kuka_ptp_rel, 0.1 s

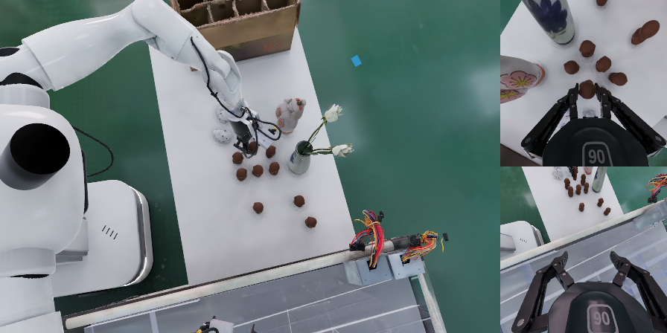R joints 136 -8 -88 73 -65 -93 12, 342 -353 339, 27 44 -85, 94 -32 13, 95. L joints -101 58 100 -63 93 51 -78, 474 162 78, 18 -21 -96, -72 -69 2, 38. Camera 404 -215 1333, 4 24 -97, 99 -15 0

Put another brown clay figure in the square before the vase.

R: GRIP(94.5)
L: PTP_REL {A1 0.59, A2 0.96, A3 0.19, A4 1.25, A5 0.36, A6 -0.35, A7 -0.45}
L: GRIP(0.0)
